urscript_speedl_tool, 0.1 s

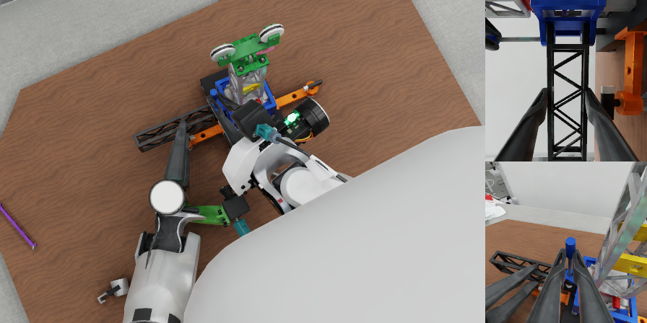R -28 662 189, -61 26 75, 78 1 63, 8. L -72 735 161, 12 0 99, -1 100 0, 34. Camera 817, 0 99 17, 100 0 0

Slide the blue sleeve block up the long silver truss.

speedl(in_tool([-0.022, 0.000, 0.006, 0.00, 0.00, 0.00]), a=5) # right
rq_move(219) # right
speedl(in_tool([0.000, 0.000, 0.000, 0.00, 0.00, 0.00]), a=5) # left
rq_move(255) # left
